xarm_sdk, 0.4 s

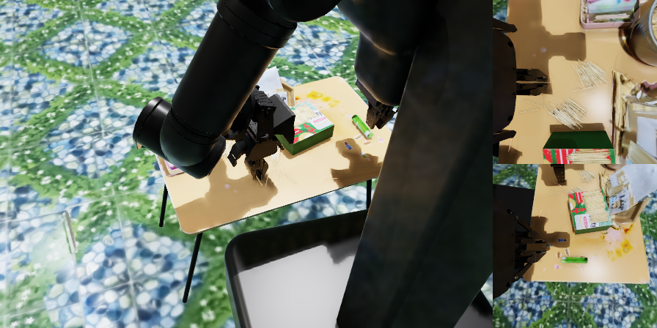R 248 -159 95, 9 18 -98, 2 -98 -17, 14. L 263 151 13, 0 0 -100, 8 -100 0, 10. Camera -457 447 835, 66 -25 -71, -36 -93 0
right.set_servo_cartesian([248.0, -158.6, 95.0, -169.9, -5.0, 0.2])
right.set_gripper_position(116)
left.set_servo_cartesian([263.0, 150.5, 13.2, 179.9, -0.1, 4.3])
left.set_gripper_position(80)

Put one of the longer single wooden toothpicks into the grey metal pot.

right.set_servo_cartesian([247.9, -158.5, 95.2, -169.9, -5.0, 0.1])
right.set_gripper_position(108)
left.set_servo_cartesian([263.2, 149.7, 11.0, 179.9, -0.2, 4.4])
left.set_gripper_position(0)
